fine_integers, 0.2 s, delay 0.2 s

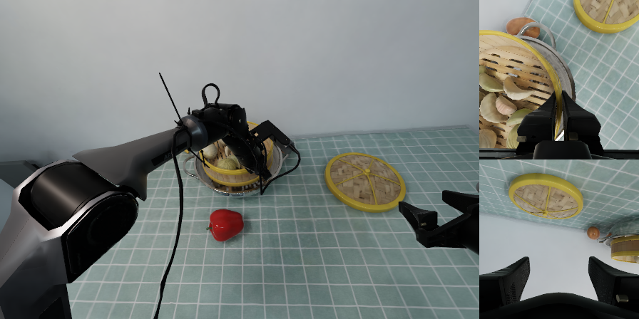R 230 -284 200, 86 6 -50, -15 98 -13, 72. L 411 3 111, 24 -29 -93, -86 -50 -7, 7. Camera 28 27 548, 69 5 -72, -1 -100 -7
23047,-28390,20042,-2356,20829,-455,7237,41130,304,11143,25599,-14936,5479,724

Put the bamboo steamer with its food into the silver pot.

33335,-29742,18202,-4083,23084,264,3217,41161,211,7196,25662,-14724,5294,0
